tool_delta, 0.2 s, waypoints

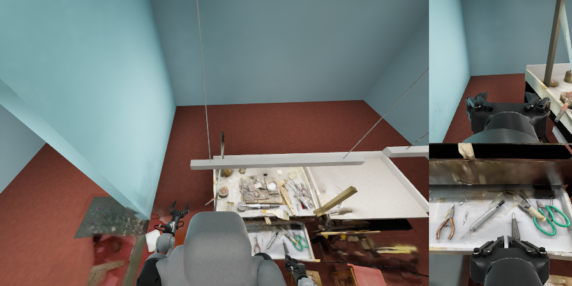R 472 1422 172, 1 80 60, 100 -2 2, 10. L -263 1135 456, 14 26 96, 99 -1 -14, 89. Camera 1300, -2 75 66, 100 3 0

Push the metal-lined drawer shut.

R460466478502496501499
